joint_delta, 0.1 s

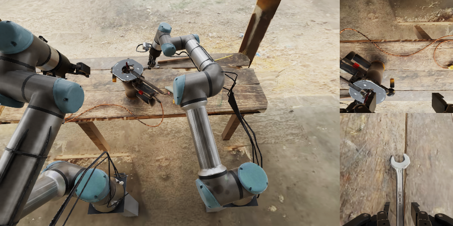R joints 103 -25 36 -106 -68 101, 820 121 33, 1 38 -93, 100 5 3, 38. L joints 72 -127 112 -102 -83 -15, 368 363 412, 47 -2 -88, 1 100 -2, 88. Camera -170 20 947, 54 -2 -84, -4 -100 0

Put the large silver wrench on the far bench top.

R518537462404496710462
